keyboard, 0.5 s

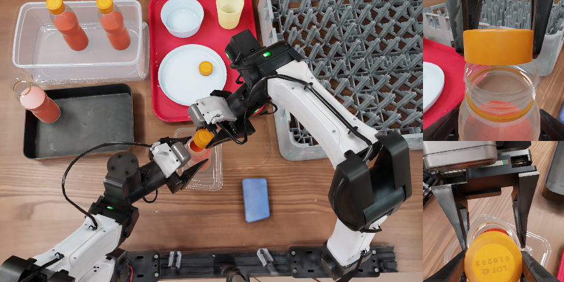R -10 708 235, -65 66 -37, -47 4 88, 38. L -36 763 218, 79 26 56, 57 2 -82, 60. Camera 890, 0 95 30, 100 0 0

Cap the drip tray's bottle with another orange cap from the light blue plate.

R> a6 f6 s6 k1 q2 l1 x4 L> x11
